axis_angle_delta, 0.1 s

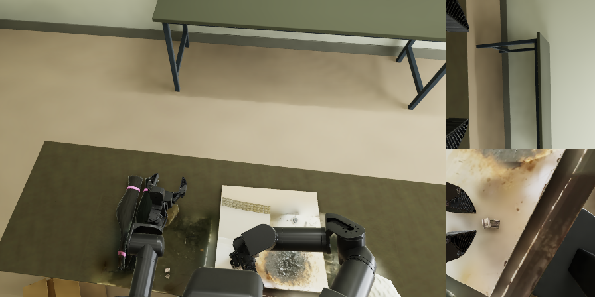R 240 -73 64, 0 0 -100, -38 92 0, 23. L 594 224 148, 96 -14 -26, -15 -99 -1, 105. Camera 27 4 1374, 50 0 -87, 0 -100 1

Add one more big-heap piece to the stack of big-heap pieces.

right position: -0.2 0.0 -0.1; rotation: -0.02 -0.01 1.00 4.8; gripper: 2.3
